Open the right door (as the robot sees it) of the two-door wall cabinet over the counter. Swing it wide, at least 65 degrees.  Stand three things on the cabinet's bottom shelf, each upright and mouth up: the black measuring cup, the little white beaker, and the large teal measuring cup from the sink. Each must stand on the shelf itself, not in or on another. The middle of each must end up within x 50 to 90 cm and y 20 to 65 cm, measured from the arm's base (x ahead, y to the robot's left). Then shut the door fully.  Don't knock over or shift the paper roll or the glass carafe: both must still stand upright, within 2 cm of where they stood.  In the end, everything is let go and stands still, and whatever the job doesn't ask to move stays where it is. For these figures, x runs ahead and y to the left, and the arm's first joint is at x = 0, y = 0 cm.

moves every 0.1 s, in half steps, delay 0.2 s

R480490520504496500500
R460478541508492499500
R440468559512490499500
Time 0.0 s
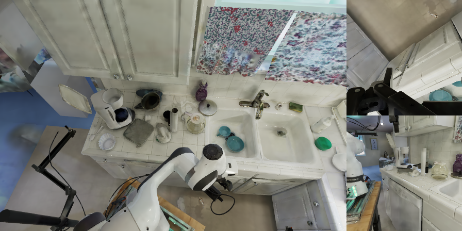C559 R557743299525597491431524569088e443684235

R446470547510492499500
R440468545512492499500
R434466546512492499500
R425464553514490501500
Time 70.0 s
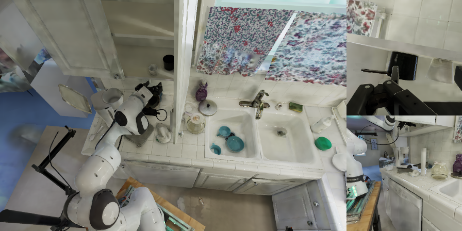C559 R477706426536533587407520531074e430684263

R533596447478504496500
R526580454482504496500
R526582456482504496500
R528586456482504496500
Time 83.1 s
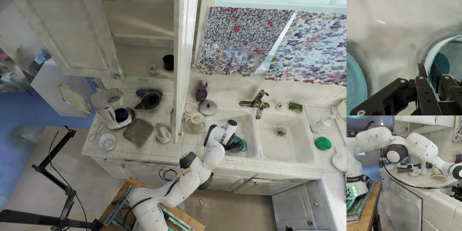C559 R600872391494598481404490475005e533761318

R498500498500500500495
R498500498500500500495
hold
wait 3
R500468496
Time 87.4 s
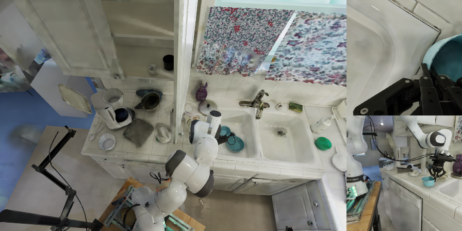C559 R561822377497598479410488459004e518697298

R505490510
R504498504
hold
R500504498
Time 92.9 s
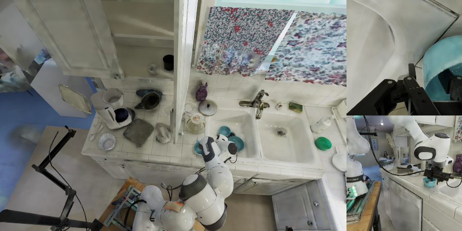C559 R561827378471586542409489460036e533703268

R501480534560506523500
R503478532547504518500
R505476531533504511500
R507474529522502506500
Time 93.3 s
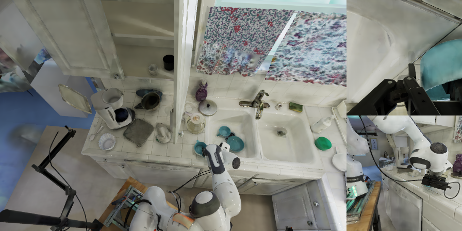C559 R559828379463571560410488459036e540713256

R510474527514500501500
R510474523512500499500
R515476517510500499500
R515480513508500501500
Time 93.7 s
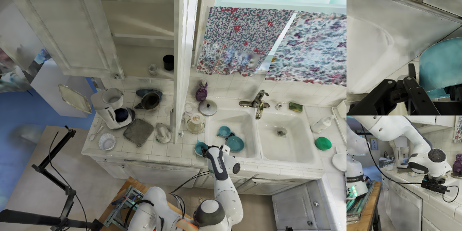C559 R559827381462566565410488459036e543719251

R511488507
R506494503
hold
hold
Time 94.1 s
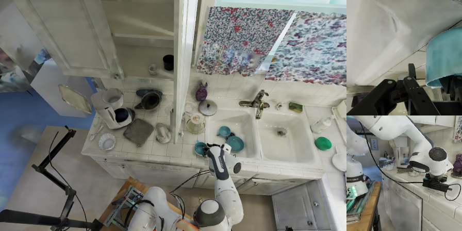C559 R561825383463564567409490459036e543719251

R496500498
R496500498
hold
hold
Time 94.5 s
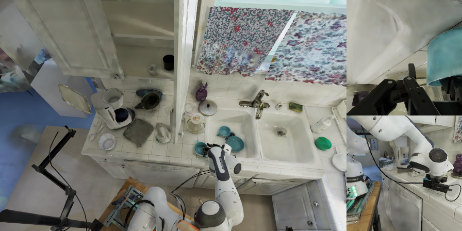C559 R561825383462563567409489459036e543720251

hold
hold
R500500498498500498464
R500500498498500498464
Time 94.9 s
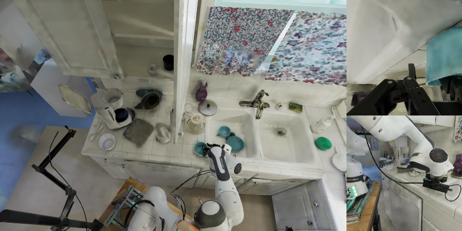C559 R560825383462563567410489459036e543720251

R500500498498500498467
R500500498498500498477
R500502498498500498487
R500502498498500498493
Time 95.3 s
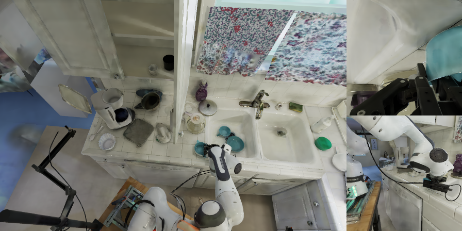C559 R560825383462563567410489459007e543720251

R500502496498500498493
R500502496498500498493
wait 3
R498504498
R498500498
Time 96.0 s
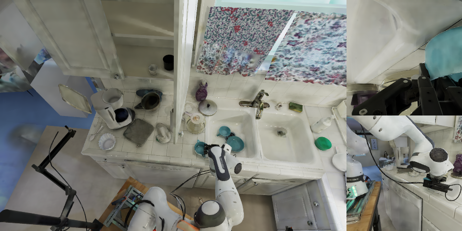C559 R561825383462564567410490459007e543720251

R498496498
R500492500
R500488500
R500484500
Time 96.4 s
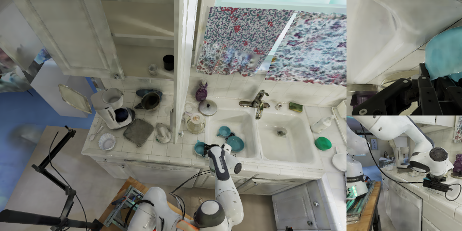C559 R560824382462564567410490458007e543719251

R498482502
R498484502
R496486500
R496490500
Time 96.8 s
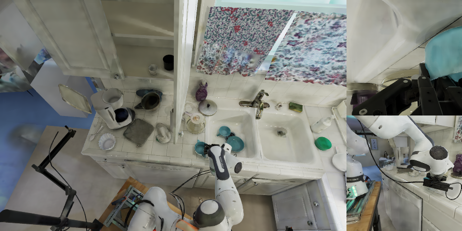C559 R561823383463565566410491458007e542718251

R496490500
R496492500502504504493
R498490500502504504493
R498492502
R500494502
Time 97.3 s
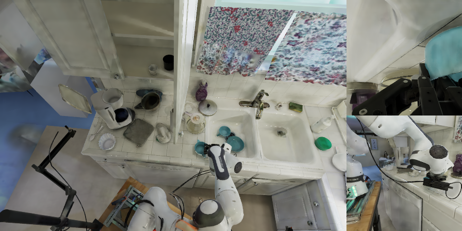C559 R560823382463565566410491458007e542718251

R500496504
R500498504
hold
hold
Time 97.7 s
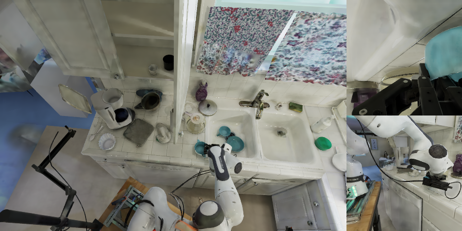C559 R560822382463564567409490459007e542718250

hold
hold
R498474502
R496446504
R468440503
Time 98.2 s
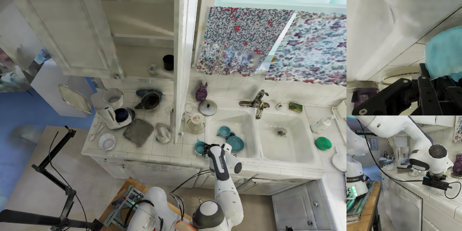C559 R560821382463564567409490459007e541717249

R440450499498498498493
R432470494494496495493
R422484493495498493493
R418490495495500491493
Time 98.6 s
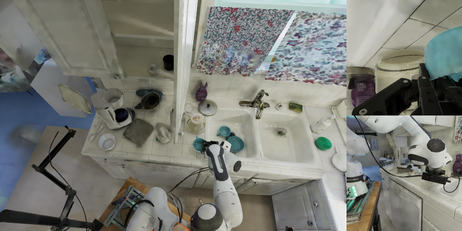C559 R554812385461562569410490458007e539714248

R412492494497500492493
R434496492497500492493
R434494492497500492493
R434490494497500492493
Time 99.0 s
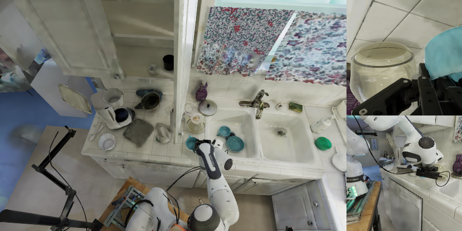C559 R539810386462562568410492457007e537711247

R424486497499500492493
R440490497499500494493
R438488498499500494493
R436486500499500494493
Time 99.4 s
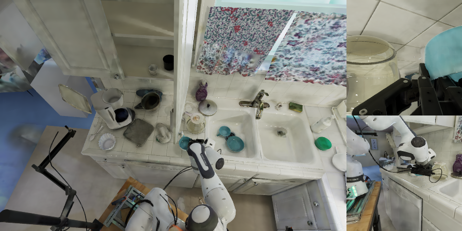C559 R529809386462562568410493456007e536709247

R425482503501500492493
R442486503501502492493
R440484503501502492493
R437480506501500494493
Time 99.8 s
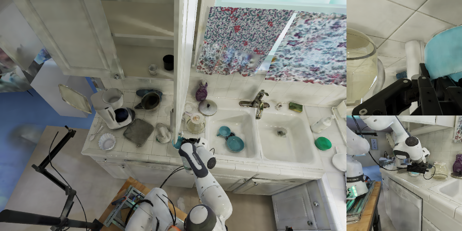C559 R517807387462562569411494456007e535707248

R427476511501500494493
R443480511501500494493
R440480517501500494493
R436476520501500494493
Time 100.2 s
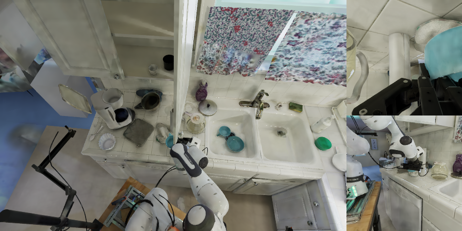C559 R506804387462561569411495455007e534706249

R425470525503500494493
R442476525501500494493
R439472527501500494493
R439468531501500494493
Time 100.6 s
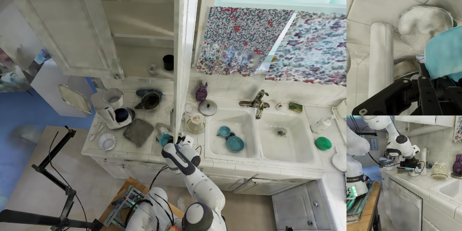C559 R494801388461561569411495454007e533704252

R431462536503500494493
R447470531503500494493
R445466533
R442460537
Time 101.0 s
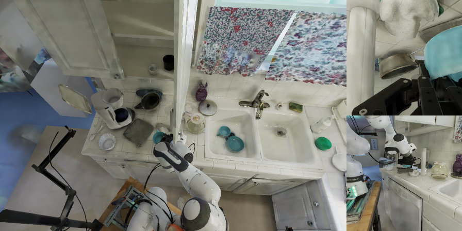C559 R484797391460560569412496453007e532702258

R434452542502500496493
R448460538
R437448549
R426430560500500496493
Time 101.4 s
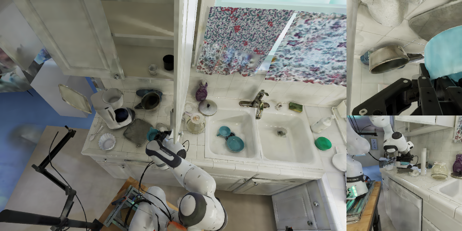C559 R473792394459560569412495452007e530699264

R415406575502500498493
R408392582
R416380585502500498493
R422374583
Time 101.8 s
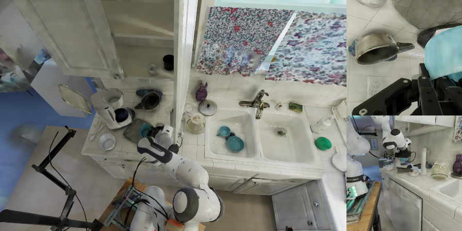C559 R461781400458559569413494452007e523693269

R439364581500500500493
R453356578
R475348572500502500493
R490342567e424462471
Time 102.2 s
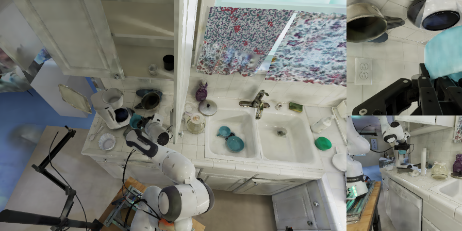C559 R448760409456558569413493450007e510684270

R502336564504504500493e442474471
R511332559504504500493
R521328556506504501493
R527322557506504501493
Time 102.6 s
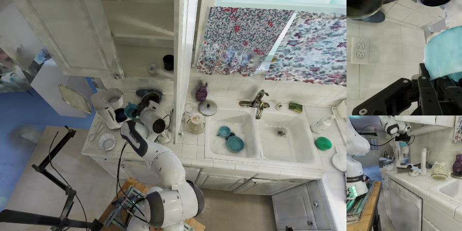C559 R445742415456557570413492452007e502680266

R526366547506504499493
R530366549506504499493
R533360553508506499493
R540342568508508499493
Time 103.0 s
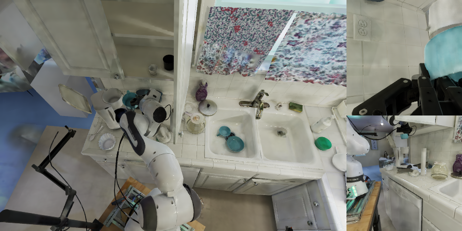C559 R447724420455554571413490452007e498678263

R535370557508506499493
R540368564508508499493e481494532
R543376584508512501493e469492555
R546368609510516505493
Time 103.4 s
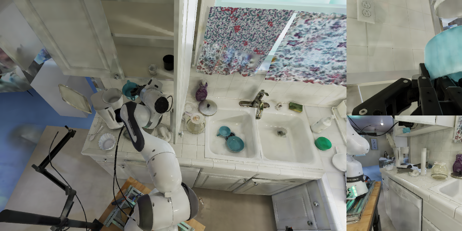C559 R450708427456551574412489454007e496677266

R536392592508512503493
R526410595506514503493
R517426598506516503493
R516434592504516502493
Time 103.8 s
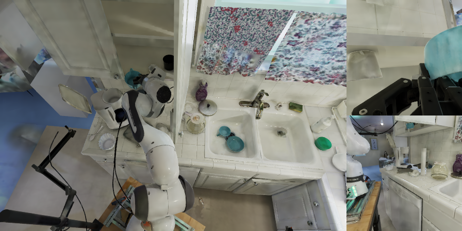C559 R455697438459548577409487460007e491676273

R512442593504520498493
R508446593502520496493
R502454595501524492493
R495460598499528488493
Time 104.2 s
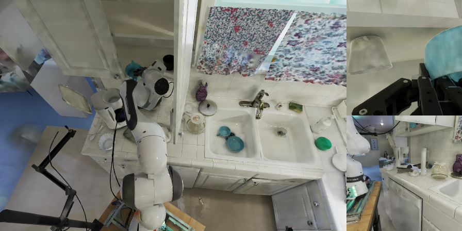C559 R455696449462548579407480468007e478676282

R483466597496530482493e319552594
R480478593494532481493
R489478573495526484493
R490478563495526484493
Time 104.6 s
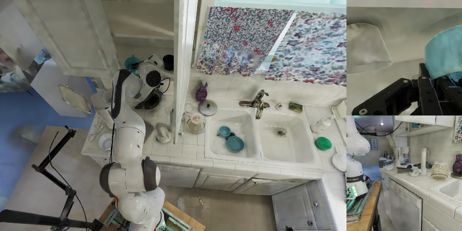C559 R451698462475553581403482482007e456680293

R493472552495524488493
R494466544495522490493
R497468536495518490493
R499474528497514490493
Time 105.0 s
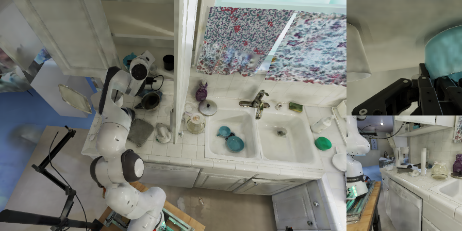C559 R449700468485556581401485493007e445686301

R504478520497510488493
R507484515497508490493
R507484511497506490493
R509490507497504492493
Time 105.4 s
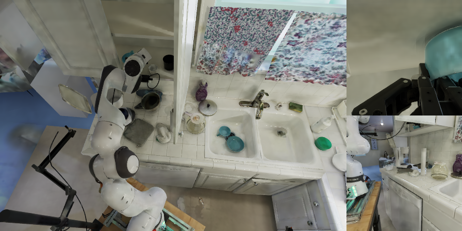C559 R447700471490557581401486498007e441690305

R510496505497504492493
R510502503497504492493
R510502503497502490493
R510502503497502490493
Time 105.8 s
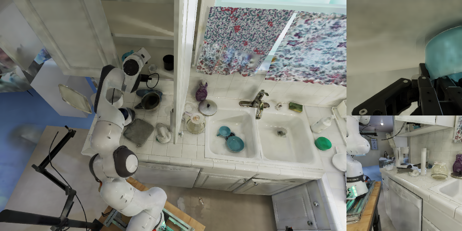C559 R447700472491557581401486499007e440691306

R510502503497502490493
R510502503497502490493
R510502503497502490493
R510502503497502490493
R510502503497502490493
R510502503497502490493
R510502503497502490493
R510502503497502490493
R510502503497502490493
R510502503497502490493
R510502503497502490493
R510502503497502490523
R510502503497502490523
R510502503497502490522
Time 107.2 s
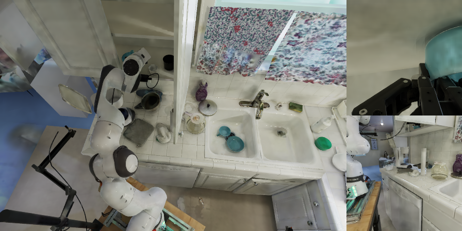C559 R447701472491558581401486499012e440691306

R510486501499502492513
R510472499
R506464497
R502468496
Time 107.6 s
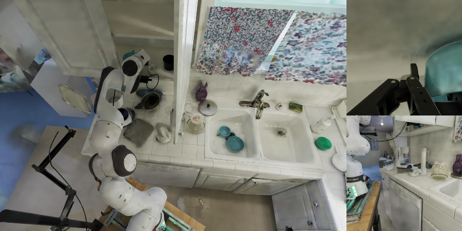C559 R448704473495560580400491501030e439692307

R500480498
R498492498
hold
hold
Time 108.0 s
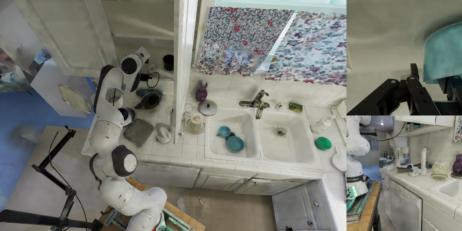C559 R448700472495559581400491501030e439692307

R496502498
R497482484
R499462468
R501450444
R501446422
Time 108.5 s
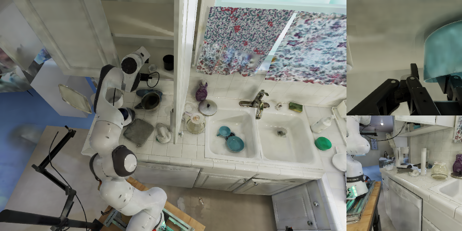C559 R449699472496559581400491501030e439691305

R510462407498498502500
R519480399496498504500
R523498406494498503500
R526508408492500503500
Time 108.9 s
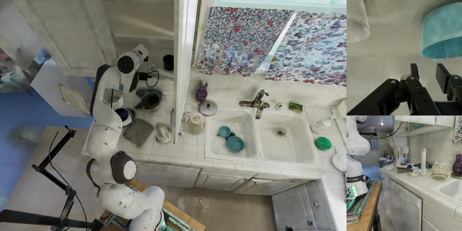C559 R452687459498558581400493502030e441685295

R528510408492500501500
R530506408492502499500
R528502408494502497500
R530500408494502495500
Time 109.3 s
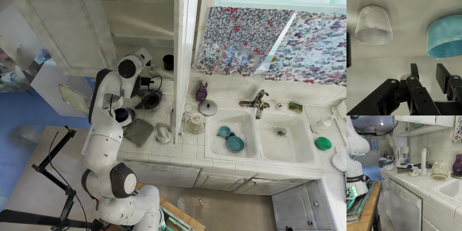C559 R456684448498561579400492504030e442681284

R530498408495502493500
R531496404497504492500
R529492400499504492500
R525492400501504492500
